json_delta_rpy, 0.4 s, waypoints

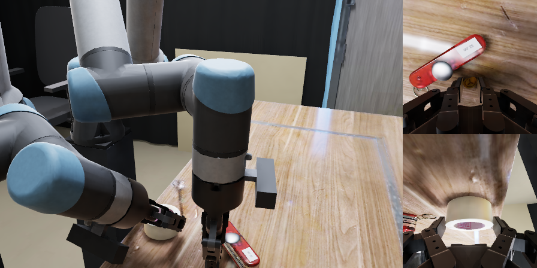R 353 -66 29, 15 73 -67, -98 21 0, 70. L 469 -124 25, -4 1 -100, 20 -98 -2, 23. Camera 597 -542 425, -30 86 -40, 94 33 0

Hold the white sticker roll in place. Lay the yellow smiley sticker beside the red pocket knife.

{"right": {"position": {"x": -7.9, "y": -46.4, "z": 49.5}, "rotation": {"roll": 0.0, "pitch": 0.1, "yaw": 0.0}, "grip": 1.00}, "left": {"position": {"x": 2.2, "y": 14.1, "z": 68.9}, "rotation": {"roll": 0.0, "pitch": 0.1, "yaw": 0.0}, "grip": 0.35}}
